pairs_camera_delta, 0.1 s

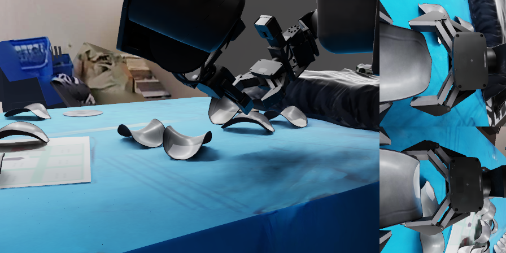R 121 -53 971, -69 67 -27, -56 -26 79, 107. L 104 -48 963, 56 52 64, 57 31 -76, 98. Camera 245, 0 -98 -19

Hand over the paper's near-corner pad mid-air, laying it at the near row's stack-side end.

R: position x=+0 y=+1 z=+0 rotation rx=+0.0 ry=+0.1 rz=+0.0 grip=-7 | L: position x=+0 y=+0 z=+0 rotation rx=+0.1 ry=+0.0 rz=+0.0 grip=-6
